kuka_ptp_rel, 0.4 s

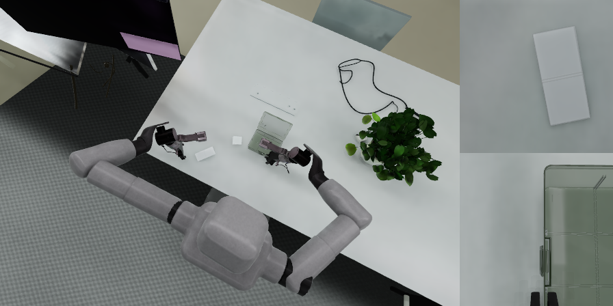R joints 83 27 -114 -80 55 25 33, 430 -10 38, 0 47 -88, 100 0 0, 6. L joints 2 107 34 -119 -55 39 -26, 250 402 66, 5 -8 -100, -77 -63 1, 62. Camera 86 38 1271, 21 11 -97, 45 -89 0

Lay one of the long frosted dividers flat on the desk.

R: PTP_REL {A1 1.77, A2 0.89, A3 0.47, A4 -1.85, A5 0.64, A6 1.46, A7 0.61}
R: GRIP(32.4)
L: PTP_REL {A1 -0.42, A2 -13.25, A3 -3.13, A4 1.64, A5 -4.45, A6 3.93, A7 5.36}
L: GRIP(63.1)
